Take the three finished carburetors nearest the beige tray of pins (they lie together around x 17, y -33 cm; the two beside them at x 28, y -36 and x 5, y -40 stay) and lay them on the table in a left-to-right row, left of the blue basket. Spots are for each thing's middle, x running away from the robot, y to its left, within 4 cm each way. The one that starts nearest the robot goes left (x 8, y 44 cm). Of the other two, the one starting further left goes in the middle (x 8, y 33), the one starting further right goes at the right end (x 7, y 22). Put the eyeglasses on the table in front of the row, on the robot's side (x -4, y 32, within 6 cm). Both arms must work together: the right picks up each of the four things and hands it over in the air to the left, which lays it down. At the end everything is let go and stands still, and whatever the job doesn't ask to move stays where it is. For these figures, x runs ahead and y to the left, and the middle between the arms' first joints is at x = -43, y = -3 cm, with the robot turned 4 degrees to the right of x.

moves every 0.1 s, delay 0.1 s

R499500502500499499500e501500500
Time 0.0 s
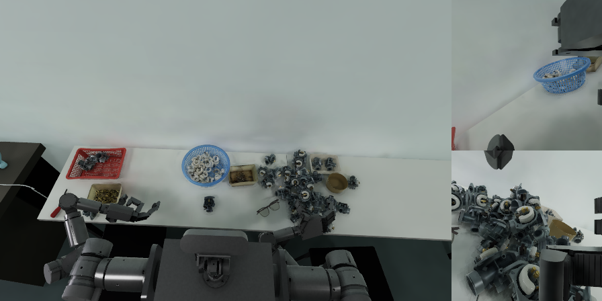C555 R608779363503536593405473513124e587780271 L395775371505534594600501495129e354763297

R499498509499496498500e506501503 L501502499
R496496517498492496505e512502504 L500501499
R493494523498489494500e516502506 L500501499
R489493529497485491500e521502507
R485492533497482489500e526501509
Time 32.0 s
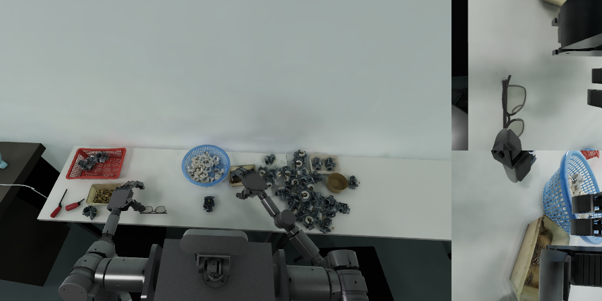C555 R523789396453588510504514401068e605777291 L389797378546589500461520590108e401777259

R533516512507500484500e521494507
R533513513507500485500e520494506
R536511515509501483500e520493506
R535507514508501484500e519493506
R534504514508501484500e518492506
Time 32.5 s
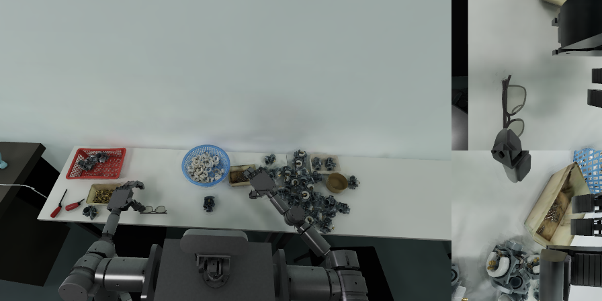C555 R542797402484596524509526404068e617774294 L389797378546589500461520590108e401777259

R531501513506501488500e515493505
R529500512507501489500e514493504
R527498511507501489500e513493503
R525497511506501489500e515492506
R522496510505500491500e512492506
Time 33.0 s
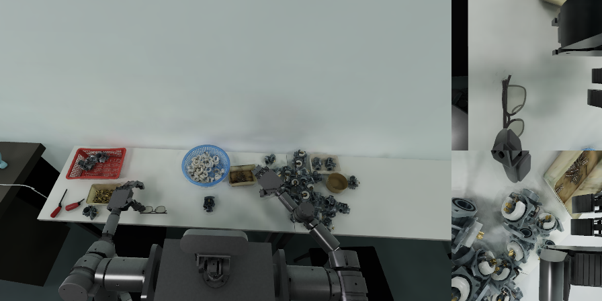C555 R559798408508593536514534407068e625770296 L389797378546589500461520590108e401777259

R519495508505500492500e509494504
R515496506504501494500e507495503
R511497505503501496500e504496502
R506498503502500497500e502497502
R502499501e500498502
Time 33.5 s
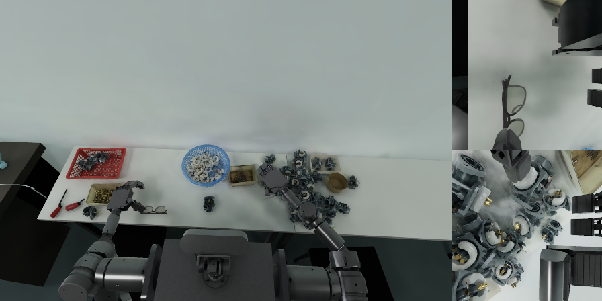C555 R567796412520589542518539410068e630768297 L389797378546589500461520590108e401777259

R500500500
hold
hold
hold
R500504500e499500501
R499514501498500497500e498499504
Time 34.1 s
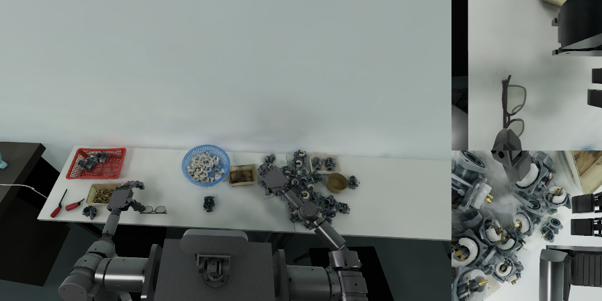C555 R567796412520588543518539410068e630767298 L389797379546589500461520590108e401777259

R498524501496499494500e501495512
R500528501495499493500e498495512
R499526501496499494500e496496511
R499521501496499496500e496498509
R500513501498499496500e498497507
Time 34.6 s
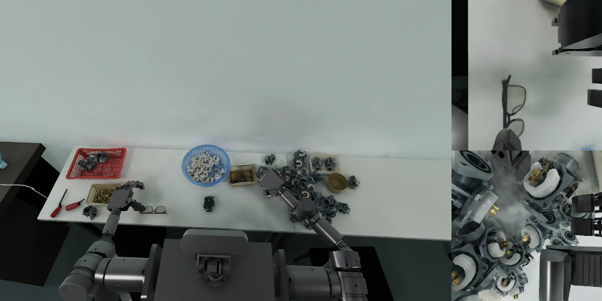C555 R567808413529588537523531408068e629766302 L389797379546589500461520590108e401777259

R500504500e499499502
hold
hold
hold
hold
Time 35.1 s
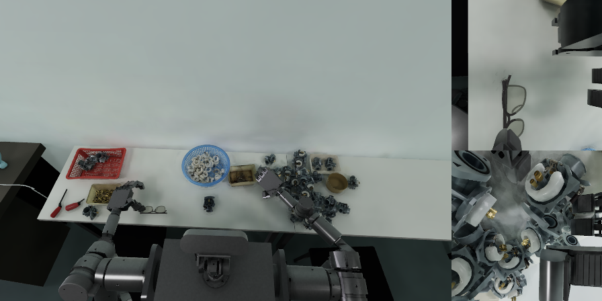C555 R567810413531588536525529408068e629765304 L389797379546589500461520590108e401777259

R500500500500500501460
R500500500500500500460
R500500500500500500494
R500500500500500500491
hold
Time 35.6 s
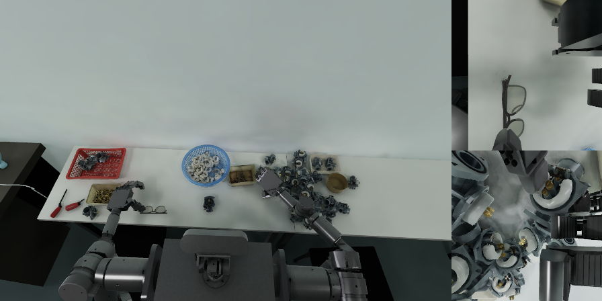C555 R566809413531587537526530408022e629765304 L389797379546589500461520590108e401777259

hold
hold
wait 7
R500488500502500502500e502501497
R500461499506500506500e509499491
R500441497510499508500e514498488
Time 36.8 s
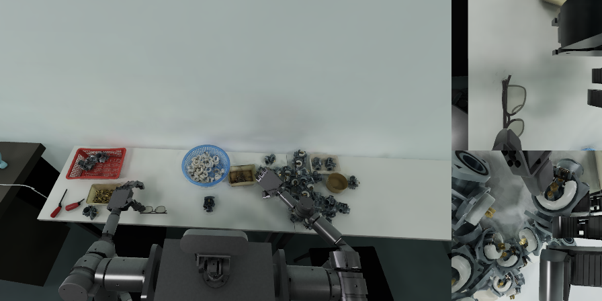C555 R566806412529588539525532409021e630765303 L389797379546589500461520590108e401777259

R501451497509499506500e511498490
R501479499504499502500e504499496
R501496500
hold
hold
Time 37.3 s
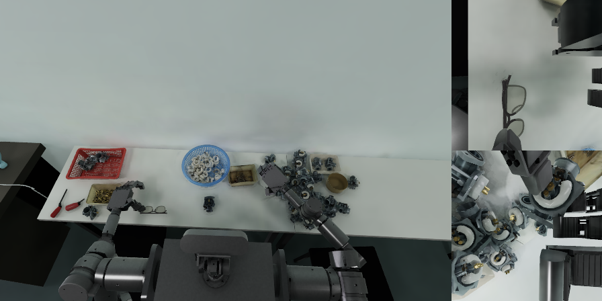C555 R567791412523585547523542412021e633765300 L389797379546589500461520590108e401777259

hold
R491497501499501503500e495502502
R464489501495501512500e482505510
R430476498490500523500e466507520
R402461491485498530500e452505528
R384448482483495532500e442500533
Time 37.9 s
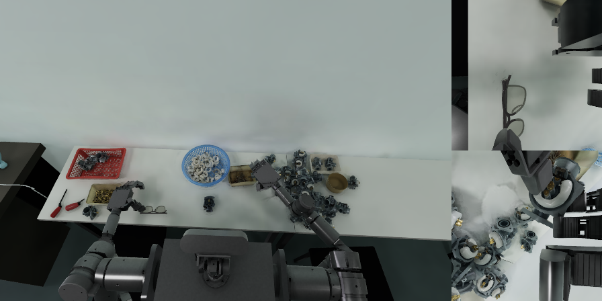C555 R546784412502593537513537408021e623766306 L389797379546589500461520590108e401777259

R375438467480490531500e436492534
R382433455481487524500e437485531
R396435445482486520500e442481526
R423447450487487513500e456481518
R455467467493492506500e473487510
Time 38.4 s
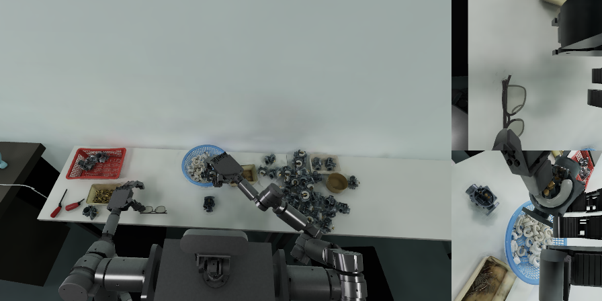C555 R485752392453588501520512403021e594761322 L389797379546589500461520590108e401777259

R485488488498497502500e490495504
R498497498
hold
hold
hold
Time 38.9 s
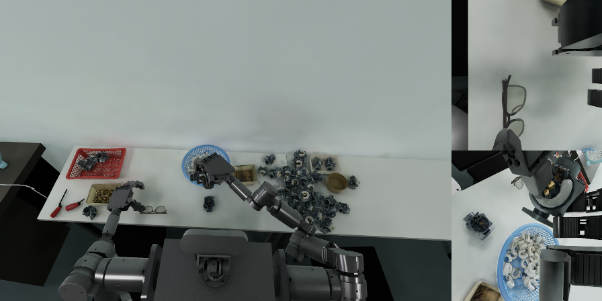C555 R478747387451587495524509403021e588758325 L389797379546589500461520590108e401777259

hold
L502500501500501501500e499500501
L506499504501504504500e497501502
L511498507501507508500e495501505
L517497510501509512500e493502507
L521497513502512517500e491502509
L525494515504515520500e489502512
L528492516506517524500e487502514
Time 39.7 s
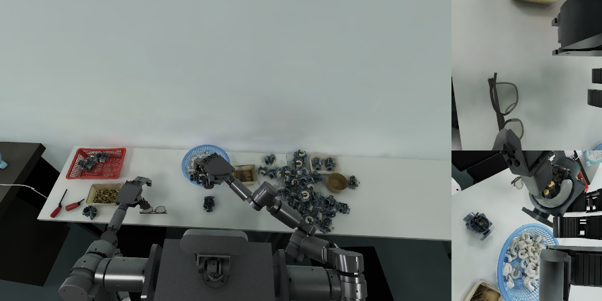C555 R478747387451587495524509403021e588758325 L397796383523597497474509596108e397778263

L529490517507518527500e485501516
L530487517509519530500e483501518
L531484517511521533500e482500519
L533481516513522535500e480499521
L532478514515522536500e479497521
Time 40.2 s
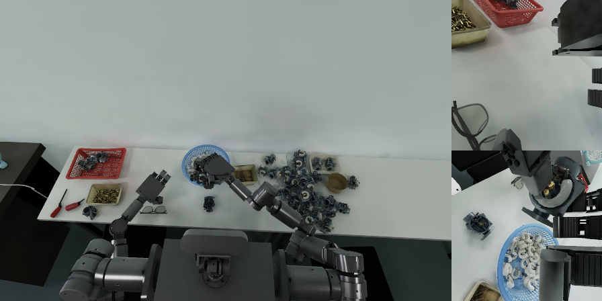C555 R478747387451587495524509403021e588758325 L414789392468593518513486598108e389778273

L532476511517522537500e478496521
L533474509520523539500e477494521
L534473505521523539500e477492522
L535473501523523539500e476491521
L535475497524523538500e476489520
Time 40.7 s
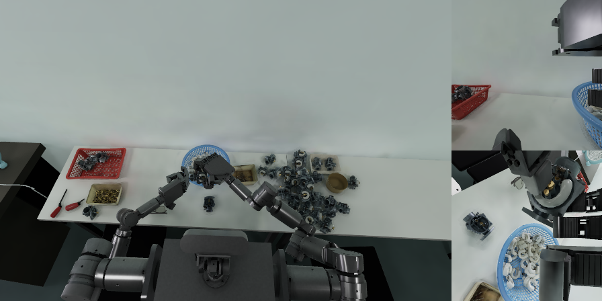C555 R478747387451587495524509403021e588758325 L432775396436537568566481572108e378775285

L534478491523522536500e476487520
L533482487523522536500e477486519
L531486484523522535500e478485517
L529490480523522533500e478484516
L524495478521520530500e479484513
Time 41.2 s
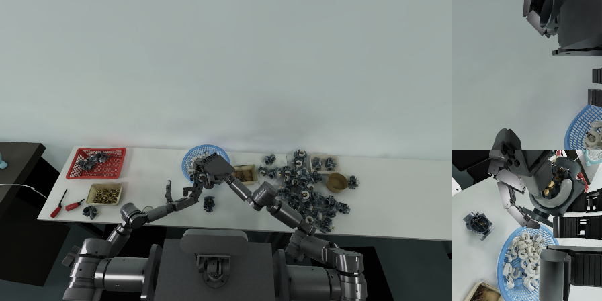C555 R478747387451587495524509403021e588758325 L451765389473463589594512533108e366768295

L520500478519519528500e481484512
L517503478518518525500e483484511
L513505478515515522500e485485509
L510507480513513520500e487487508
L506507483511512517500e489489506
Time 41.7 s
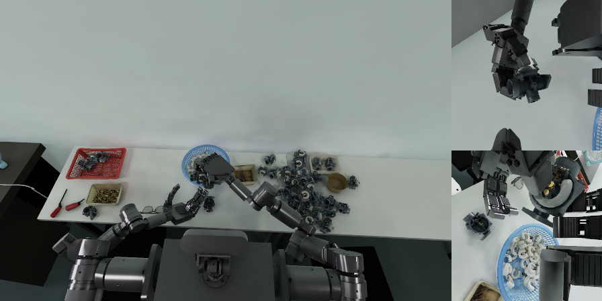C555 R478747387451587495524509403021e588758325 L460766376527433569586549513109e357760301

L504506486509509513500e491491503
L502505490506506509500e494493503
L501503495503504505500e496496502
Le498498500
hold
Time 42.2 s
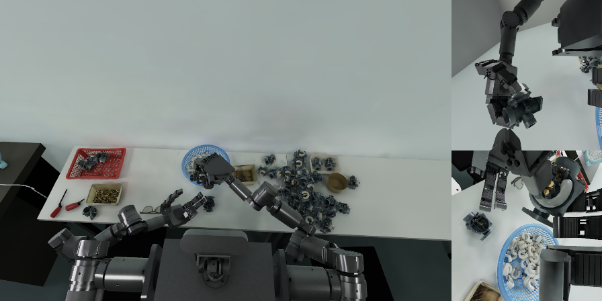C555 R478747387451587495524509403021e588758325 L462768371548432555578562509109e355757303

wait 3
L507489509503499498500e511507504
L523465528507496494500e536522513
L532446540509493490500e556528520
L524454531507494491500e547519516
L511479512503498496500e521508507
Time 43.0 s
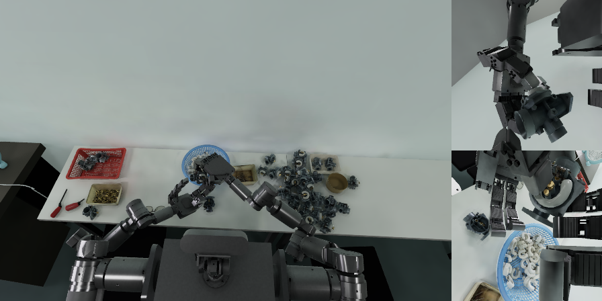C555 R478747387451587495524509403021e588758325 L471753382537423551583553519109e367764308

L502496502
hold
hold
hold
L500500500500500500460
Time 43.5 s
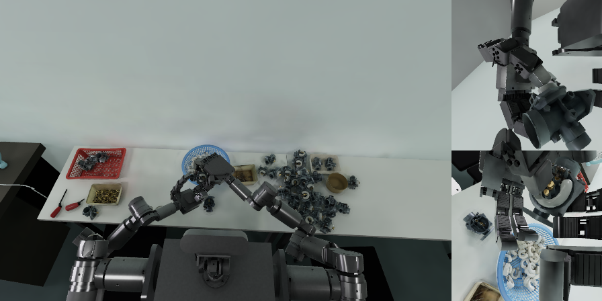C555 R478747387451587495524509403021e588758325 L473749384535421550583551522109e372765309

L500500500500500500460
L500500500500500500478
L501500500500500500475
L501500500500500500489
L500500500500500500489
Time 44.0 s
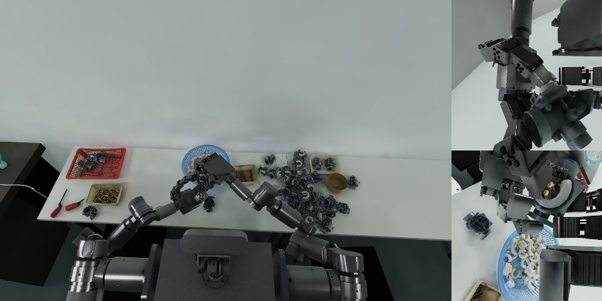C555 R478747387451587495524509403021e588758325 L473749384535421550583551522064e372765309

L500500500500500500489
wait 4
R500500500500500500540
R500500500500500500540
R500500500500500500538
R500501500500500500526
R500500500500500500510
hold
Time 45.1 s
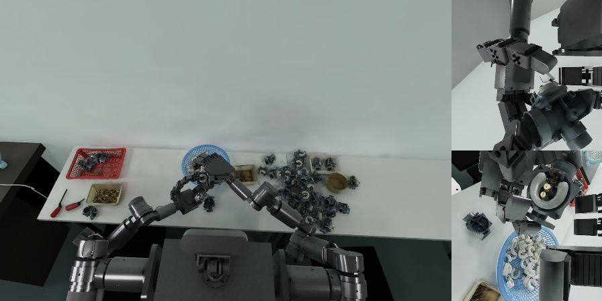C555 R478747387451587495525509403077e588758325 L473750384536421550583552521064e372765309

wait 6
L497506499e496500496
L491518496e487500486
L485531491e479499476
L481537487e475497471
L482534485e478496474
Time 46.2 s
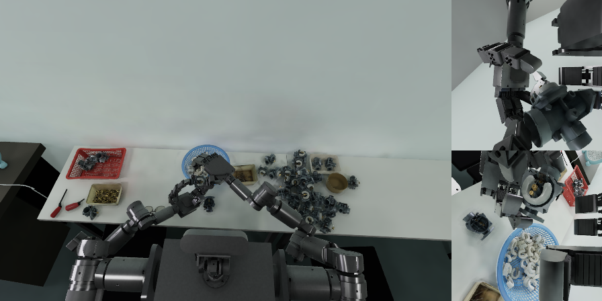C555 R478747387451587495525509403077e588758325 L468758381535421550583551522064e366765303

L488524489e485496482
L496509495e494498493
hold
hold
hold
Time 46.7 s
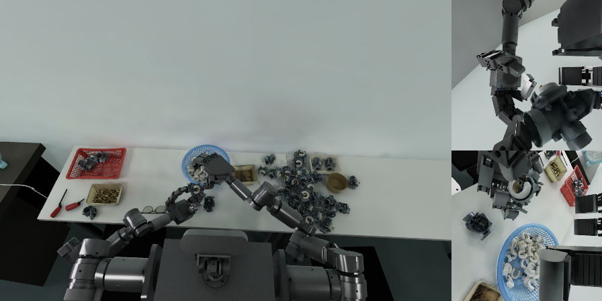C555 R478747387451587495525509403077e588758325 L464767378536422551583551521064e361764296

hold
L499498502499499498490e501501499
L495492510496495491490e506505497
L490486520493490483490e512509495
L483481527490486475490e517512493
L473480533487483468490e522515489
L461484537485480462490e527516486
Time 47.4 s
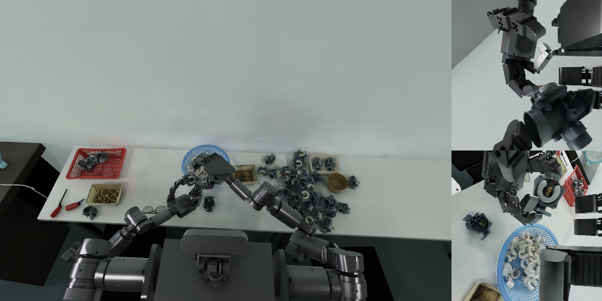C555 R478747387451587495525509403077e588758325 L458760388501424564591528531064e366768294

L448490538484478457490e530516484
L437499534484476454490e532515483
L428510528483474451490e534514482
L422521519485473450490e535511481
L419530508487472451490e534509480
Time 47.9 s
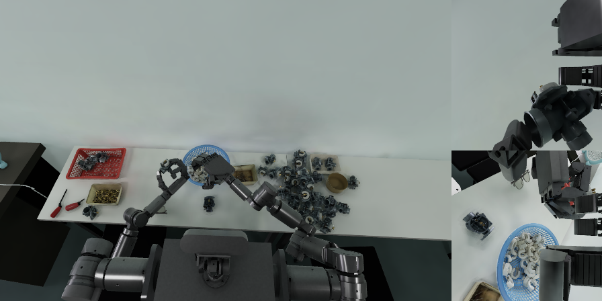C555 R478747387451587495525509403077e588758325 L425759407425484564565472570064e383776285

L421538498489473452490e533506481
L426542488492474456490e531504482
L433543480494475460490e527502483
L443540476497477466490e523500486
L455533476498481474490e519500488
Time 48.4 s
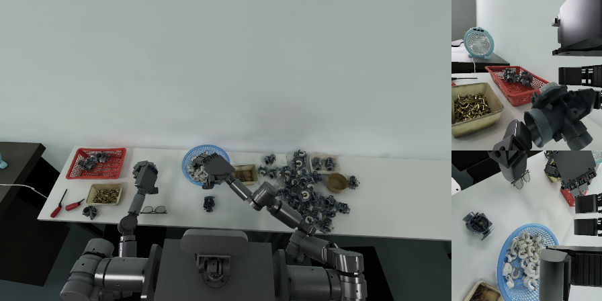C555 R478747387451587495525509403077e588758325 L385780404425563519491462592064e398779275

L468525480499486480490e513499492
L482514488500491489490e508499495
L494505495500497497490e503500498
hold
hold
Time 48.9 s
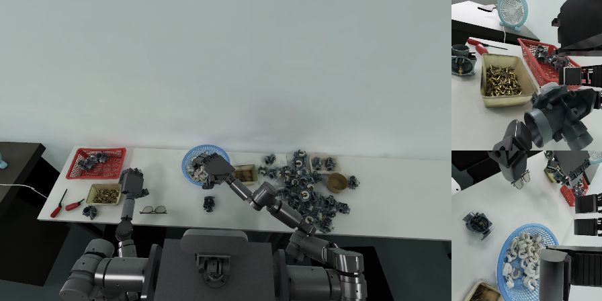C555 R478747387451587495525509403077e588758325 L373790397440580505466469589064e404779271

hold
hold
L500512502498500499490e499500503
L500539504493499497490e495501507
L500559503489499497490e491501509
L500547501491499498490e492500507
